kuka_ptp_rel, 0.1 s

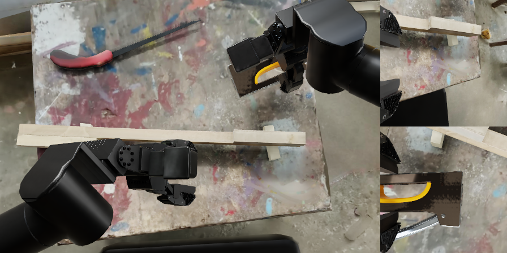R joints -76 -37 97 -84 1 29 67, 503 -193 92, -1 0 -100, 95 32 -1, 57. L joints -26 43 -54 -135 -2 59 -58, 281 6 142, -6 -57 -82, -99 11 0, 48. Camera 200 16 1018, 20 -1 -98, -7 -100 0

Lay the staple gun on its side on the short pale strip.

R: PTP_REL {A1 0.00, A2 -0.01, A3 0.01, A4 -0.07, A5 0.00, A6 0.03, A7 0.02}
R: GRIP(16.3)
L: GRIP(48.0)
